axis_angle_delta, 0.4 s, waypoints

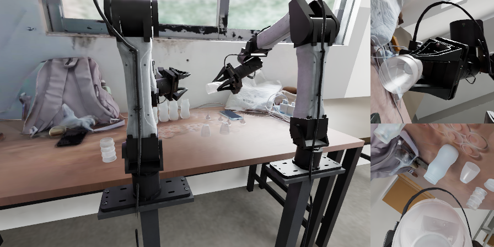R 375 -102 208, 19 84 -50, -80 -17 -58, 42. L 342 49 231, 40 -91 9, -34 -6 94, 61. Camera -369 230 324, 91 -23 -34, -24 -97 0

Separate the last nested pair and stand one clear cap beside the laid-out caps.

right position: -1.5 2.5 2.5; rotation: 0.75 0.61 -0.26 18.6; gripper: 3.2
left position: 0.0 0.0 0.0; gripper: 6.2
